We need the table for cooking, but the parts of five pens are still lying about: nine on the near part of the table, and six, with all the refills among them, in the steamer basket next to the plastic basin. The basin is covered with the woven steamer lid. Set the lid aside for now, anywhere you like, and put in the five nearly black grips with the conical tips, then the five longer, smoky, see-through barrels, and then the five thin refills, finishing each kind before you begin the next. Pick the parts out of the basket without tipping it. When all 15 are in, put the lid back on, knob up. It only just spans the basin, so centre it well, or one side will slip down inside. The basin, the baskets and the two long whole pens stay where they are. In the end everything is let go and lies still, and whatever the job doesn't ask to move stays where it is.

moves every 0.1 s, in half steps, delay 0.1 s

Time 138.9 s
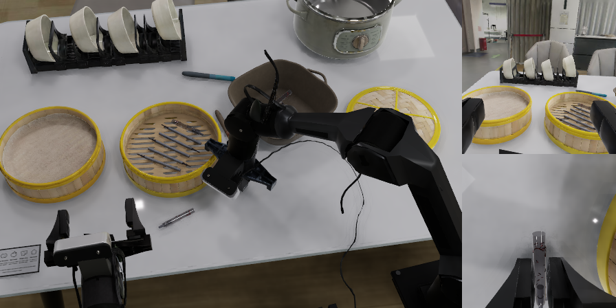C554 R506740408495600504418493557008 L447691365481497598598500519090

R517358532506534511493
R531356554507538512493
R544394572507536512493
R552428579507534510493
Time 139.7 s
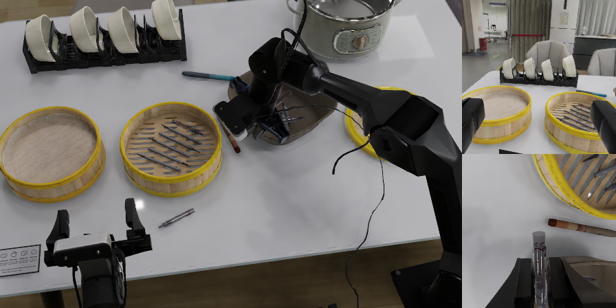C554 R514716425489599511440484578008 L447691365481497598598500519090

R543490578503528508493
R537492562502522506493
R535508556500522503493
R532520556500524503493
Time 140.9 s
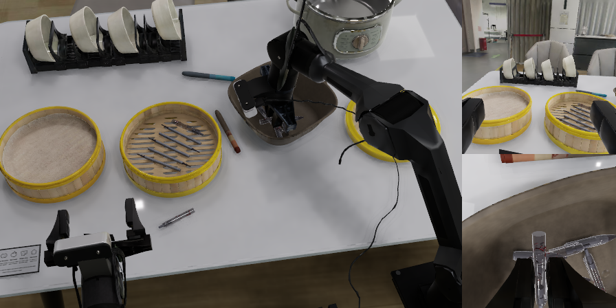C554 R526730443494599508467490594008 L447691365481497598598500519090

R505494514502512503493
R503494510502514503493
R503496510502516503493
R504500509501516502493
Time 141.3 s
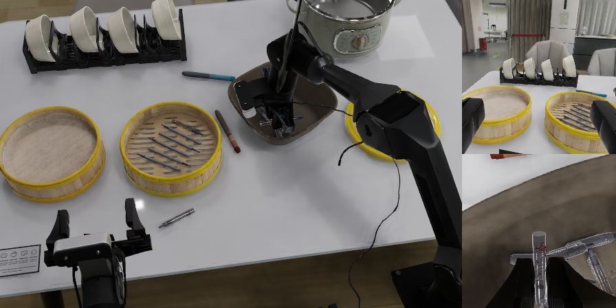C554 R527732444495600507472492596008 L447691365481497598598500519090

R503498510502516503493
R501490512504512502493
R501484512505508504493
R501482512505504504493
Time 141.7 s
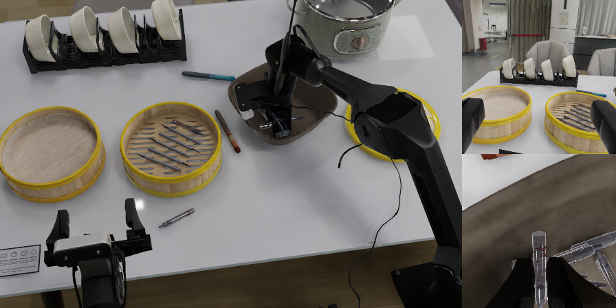C554 R527735443496600506478493597008 L447691365481497598598500519090

R503482510505502504493
R503482510507502502493
R503482510507502502493
R504482509
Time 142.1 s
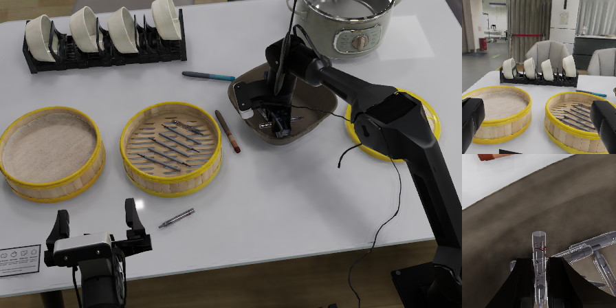C554 R527735444495600507479493597008 L447691365481497598598500519090

R504484505
R502488503
R501494502
hold
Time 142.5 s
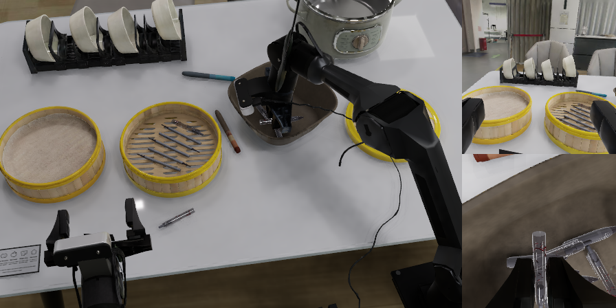C554 R527733445494599508480491597008 L447691365481497598598500519090

hold
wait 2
R500500500500500500517
R500500500498500501517
R500500500498500501512
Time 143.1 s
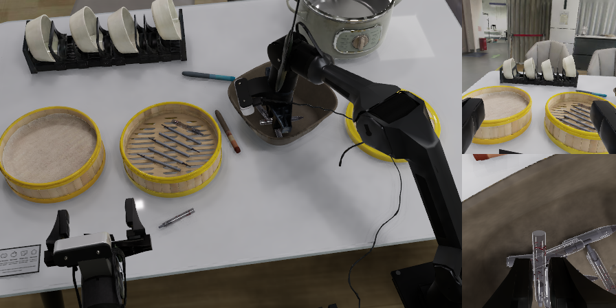C554 R527733445495599508480491597017 L447691365481497598598500519090

hold
hold
hold
hold
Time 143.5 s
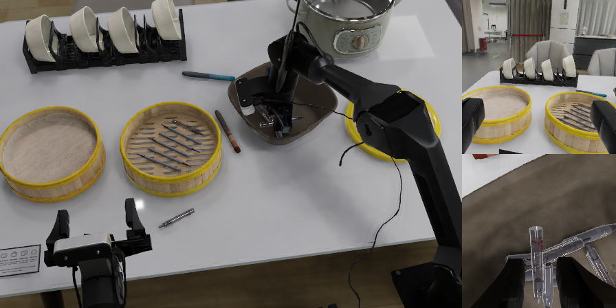C554 R527733445495599509480491598023 L447691365481497598598500519090

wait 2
R499482498501500502500
R496464498505498504500
R486430488510496507500
R478404477513494510500
R463414458510492510500
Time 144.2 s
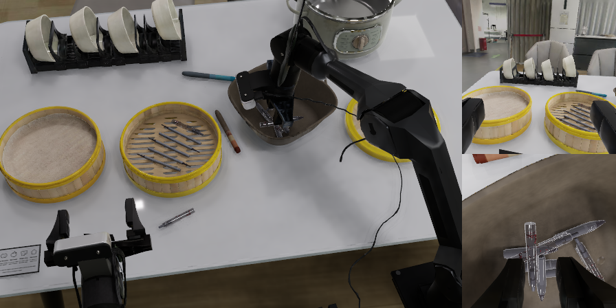C554 R527726446492599513480486597023 L447691365481497598598500519090

R451438442505490506500
R444460432501490504500
R440482427498492504500
R441494425497494502500
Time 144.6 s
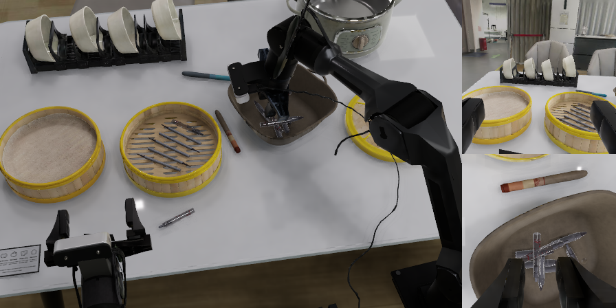C554 R520714438487598516475481595023 L447691365481497598598500519090

R438502424496494501500
R436506425497492502500
R436510425498492501500
R437510427498492501500
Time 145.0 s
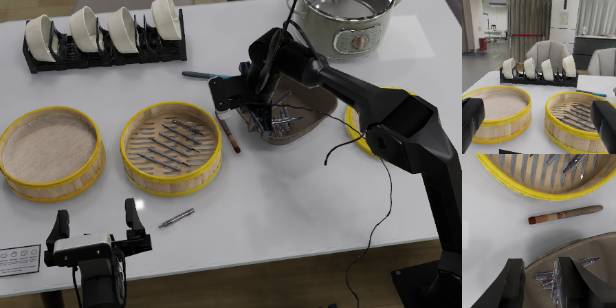C554 R511713427485598514471482594023 L447691365481497598598500519090

R434510429500492503500
R434510429500492503500
R435512431500494503500
R434514432500494503500
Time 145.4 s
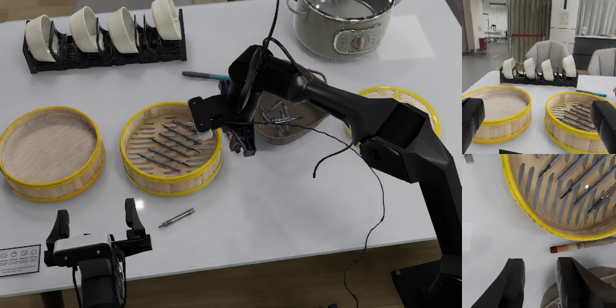C554 R501713415484598512467483593023 L447691365481497598598500519090

R432514433500492503500
R432516433500492503500
R434520432501492502500
R435524431500492500500
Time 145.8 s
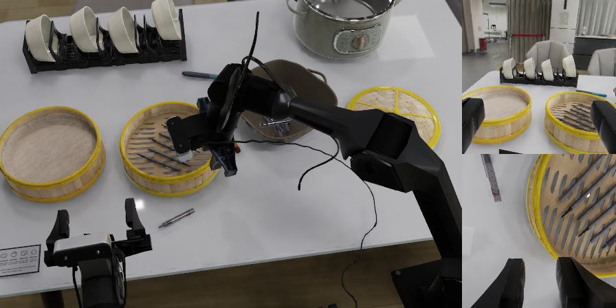C554 R491714404482598510463483591023 L447691365481497598598500519090

R437528433500494500500
R443544438499494498500
R449556443499494496500
R455560451498494494500
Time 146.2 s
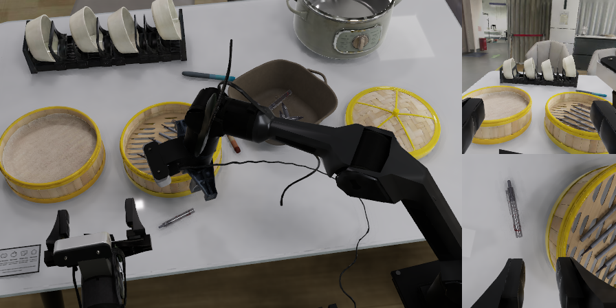C554 R482719394481598509459484590023 L447691365481497598598500519090

R468544467
R479542478499496496500
R485540486499496496500
R486540488499496496500
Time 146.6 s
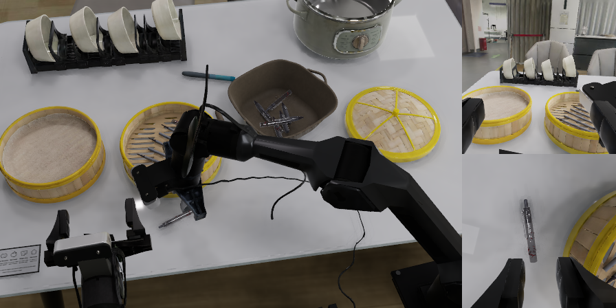C554 R478726389484599507456487589023 L447691365481497598598500519090

R488536487499494496500
R488530487500494497500
R489520488
R492516489502494499500
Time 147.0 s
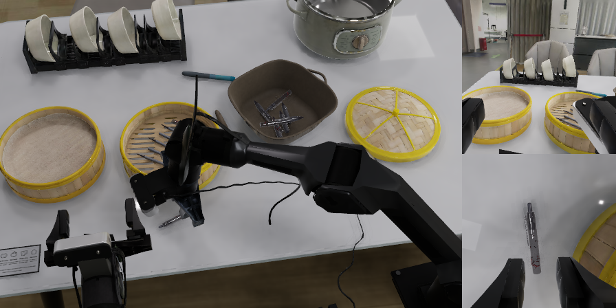C554 R478732388487599506455489589023 L447691365481497598598500519090

R490516490500494500500
R491520492500494500500
R491522492500494500500
R490520493
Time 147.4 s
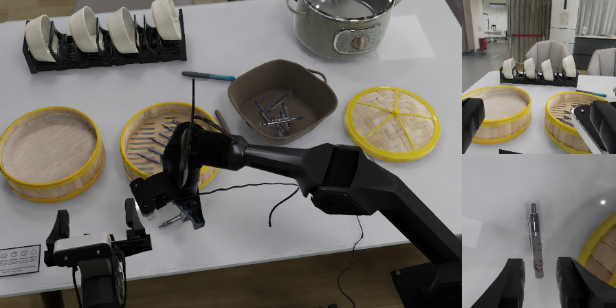C554 R478734388488599505453490588023 L447691365481497598598500519090

R491516492
R492510493
R492508493
R494506492
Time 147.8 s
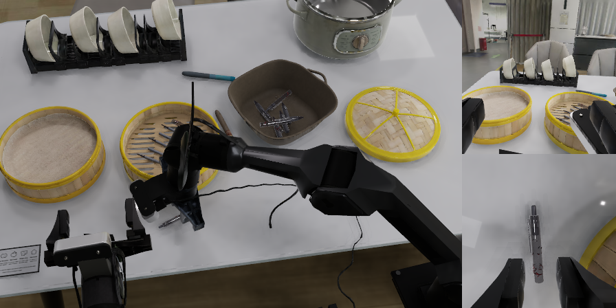C554 R477735388488599505452490587023 L447691365481497598598500519090

R494506492
R494506492
R498506494
R499504496
hold
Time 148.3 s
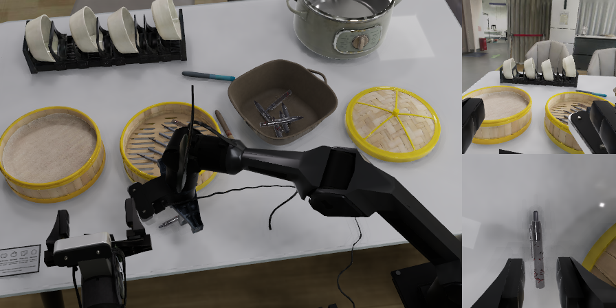C554 R476736387488599505451489587023 L447691365481497598598500519090

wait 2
R501510502500498497500
R500516503499496496500
R500516503
R498512501
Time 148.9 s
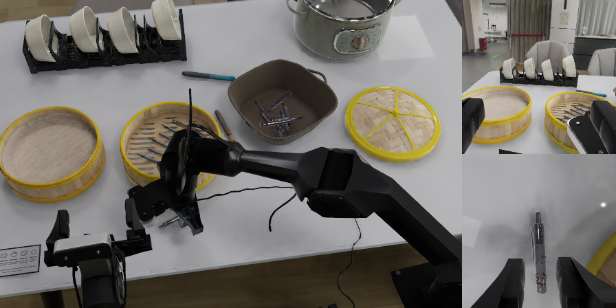C554 R476738387489599505450490586023 L447691365481497598598500519090

R500508503
R498508504499498498500
R498512504
R500508503
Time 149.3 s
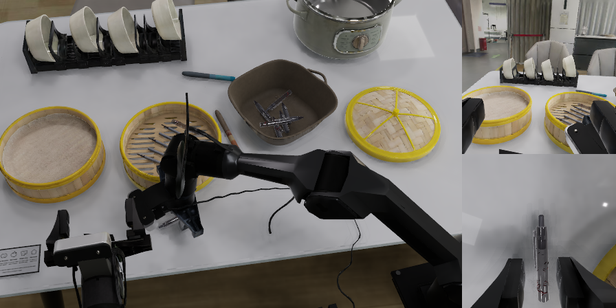C554 R476740387490599504449491586023 L447691365481497598598500519090

hold
hold
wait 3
R500502500499502498477
R500502500499502498477
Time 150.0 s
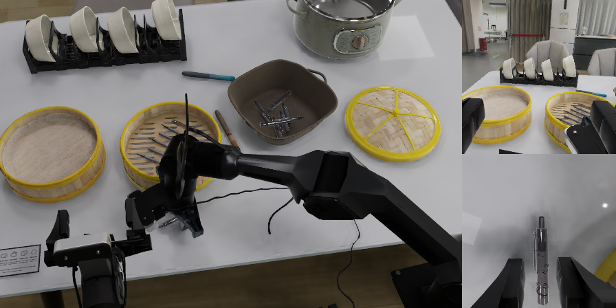C554 R476741387490599504448491585017 L447691365481497598598500519090

R500502500502502499490
R503502500500502497493
R503502500500502497493
R503500500499500498493
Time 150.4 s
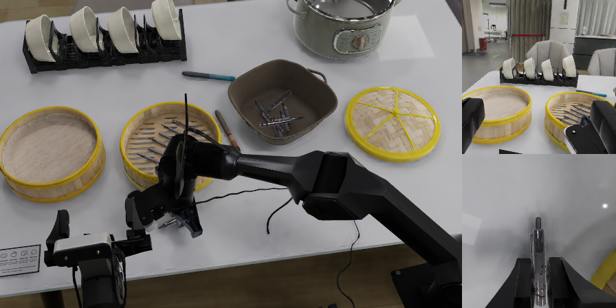C554 R476741387490599504449491585008 L447691365481497598598500519090

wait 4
R500480500502500503493
R500460500504500505493
R502434503507500510493
R502408506508500514493
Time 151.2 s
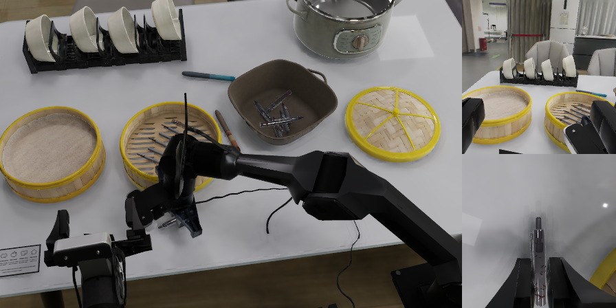C554 R476740387490599504449491586008 L447691365481497598598500519090

R502394509510500517493
R508396521512500516493
R518404534511500514493
R525410544511500512493
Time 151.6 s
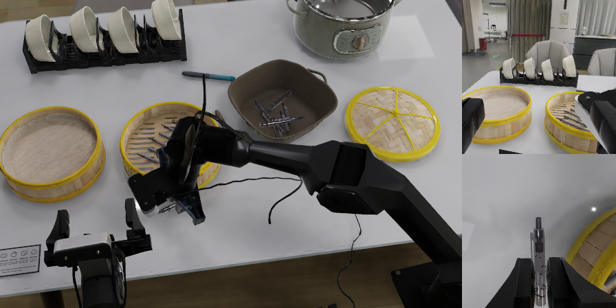C554 R477726388483598508449485585008 L447691365481497598598500519090

R520434537509502508493
R530450550508502504493 L502504506489502498500
R538460564510502503493 L504510509480504497500
R548462577510500503493 L507512512472506496500
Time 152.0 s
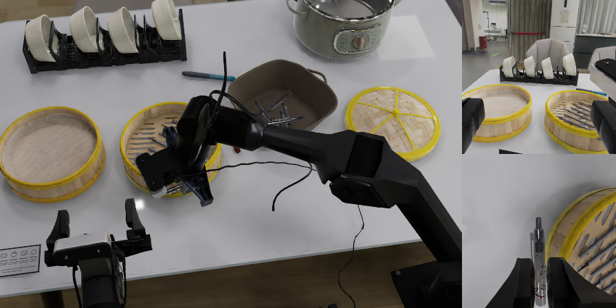C554 R480718393480597511450481584008 L447693365481501598598500519090

R537466562508502504493 L507494510480504497500
R535474564508500504493 L506490511483504498500
R538484567508500501493 L508494514482506496500
R543488578508500501493 L508500517476506495500
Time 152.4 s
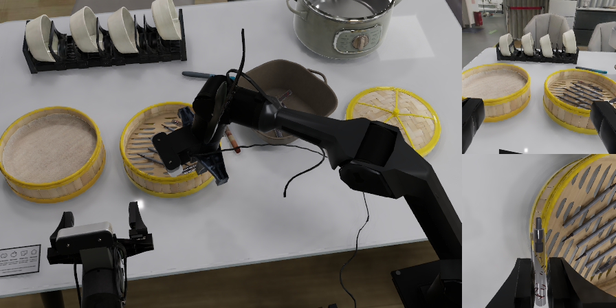C554 R487715403481597513450480584008 L448697367483516597599501517090

R533486563508502504493 L507494512483506498500
R534486565509502506493 L506494515483506498500
R535486569511500504493 L507498520480506497500
R540486580511500504493 L508502521476506495500
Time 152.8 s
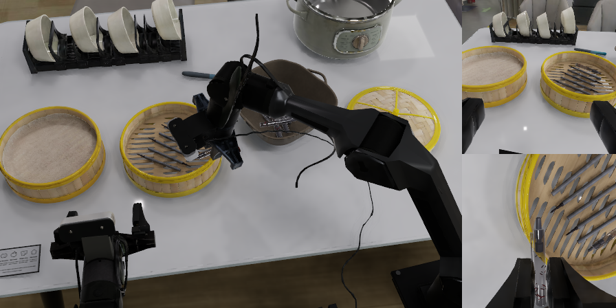C554 R494716412483598514450479584008 L449701368486529595599502514090

R532486566508500504493 L506494518485506496500
R533486568511500504493 L507494520483506498500
R535488569511500504493 L508496524480506497500
R540490580511500504493 L510498527475508496500
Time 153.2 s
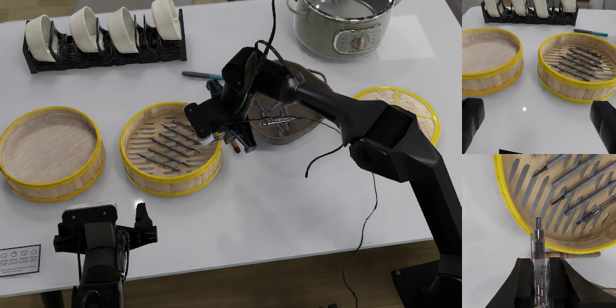C554 R500716422484597516450478584008 L450704371488542590599502512090

R533490563508500504493 L508492521482506496500
R532492566508500504493 L510490523483506498500
R531492572511500504493 L510490527480506497500
R539492581511500504493 L510490533476506495500
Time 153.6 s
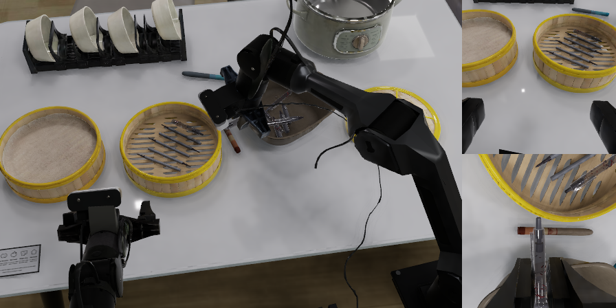C554 R507716432485597518450476583008 L451706374492554584600503508090

R529492566509502506493 L509486526482506496500
R529492568509500506493 L512484529482506496500
R530492573510500507493 L512482533480506497500
R537494582512500506493 L513480538475506496500
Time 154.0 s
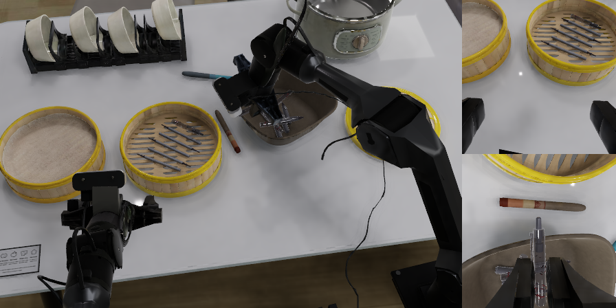C554 R514717442485597520450475583008 L452707378495565576600502505090

R529492566509502506493 L512480529482504499500
R528502564509502506493 L514478529480506497500
R529512566509500506493 L518476534478506497500
R535520574508500504493 L520472543473508498500
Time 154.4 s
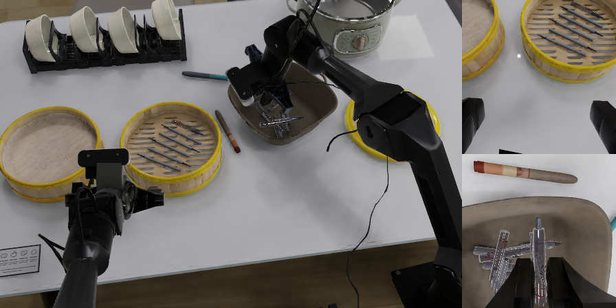C554 R520720451485597522450474583008 L453707383497575566600502502090

R525510559508500504493 L516474528482506499500
R519522551507500502493 L520472537476506498500
R513536540503500500493 L527468550469508498500
R508530534 L524468545473506500500
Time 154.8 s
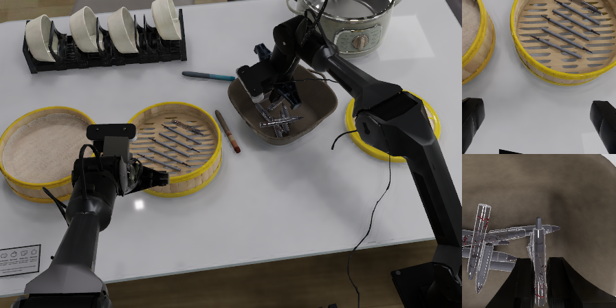C554 R525726458487597521449475582008 L456706391500584554600502498090

R505522526 L528472547473506500500
R500512520505502504493 L530478550470508500500
R497504520508502504493 L533478553470508500500
R496500515508502504493 L534484552473508500500
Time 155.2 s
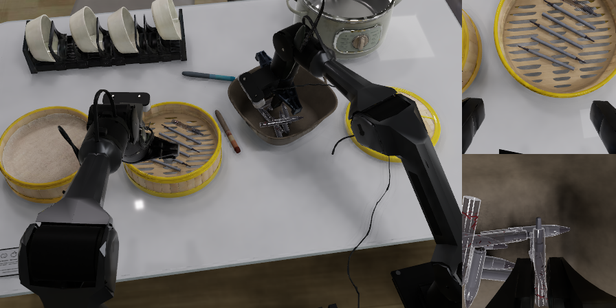C554 R526733460488597520449477583008 L460706402501592540600502493090

R498494514508502504493 L532490543478508501500
R497488512506502505493 L528490534481506502500
R497486512506502505493 L524482522486506501500
R498484511506502505493 L520476513490504500500
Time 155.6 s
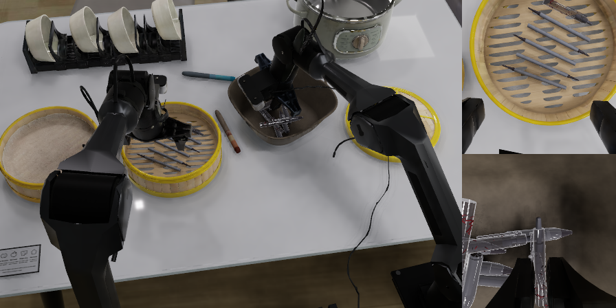C554 R526735461488597520449477583008 L465711413502596527599501488090

R500484513505502504493 L516472505494502499500
R500486510505502504493 L514470499496502501500
R499484508 L512466496
R500486507 L511462494497502500500
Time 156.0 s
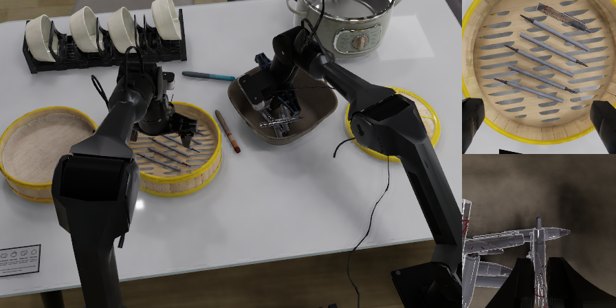C554 R526735461487597521449476583008 L467715418502597523599501487090

R501488504 L508458491
R500492503 L509456488
L509456488498502501500
L510454490
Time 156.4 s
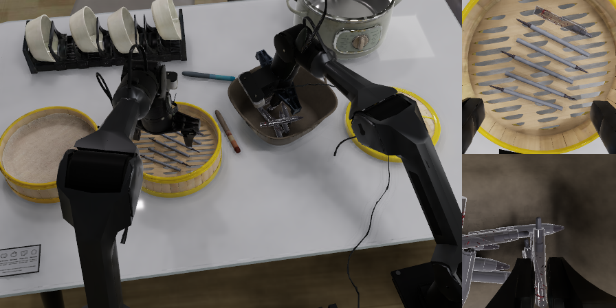C554 R526734462487597522450474582008 L468717420502598522599501486090

L508452487
L504448482
L502446479
L502444479
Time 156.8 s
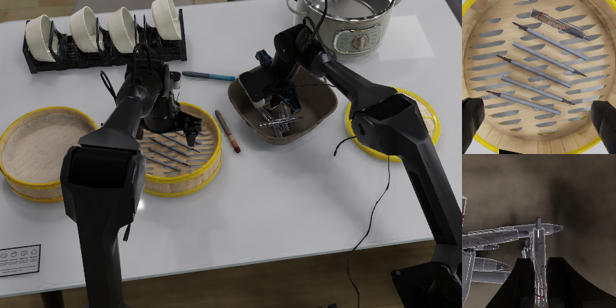C554 R526733462487597522450474582008 L469718421502598521599501485090

L503444478
L503444478
L503450480
L501464484
L500480490
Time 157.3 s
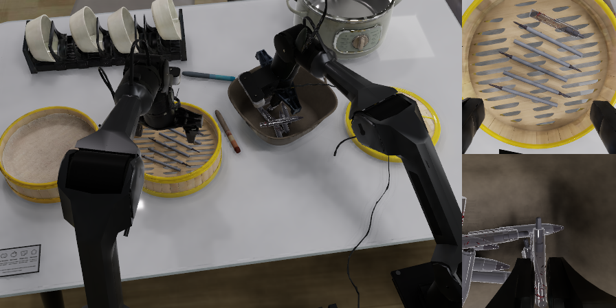C554 R526733462487597522450474582008 L469713419502598521599501485090

L499494496
L500500497
hold
hold
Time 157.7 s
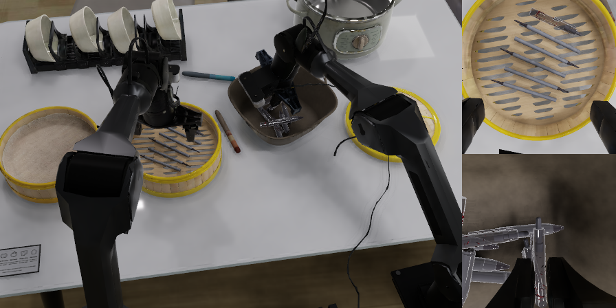C554 R526733462487597522450474582008 L469711418502598521599501486090

R500500500500498500517
R500500500500498500517
R500500500500500500512
hold
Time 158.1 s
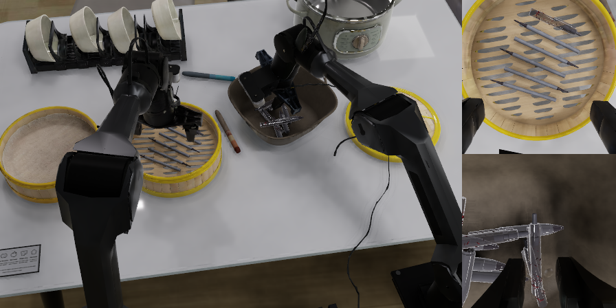C554 R526733462487597522450474582023 L469711418502598521599501486090

hold
hold
hold
hold
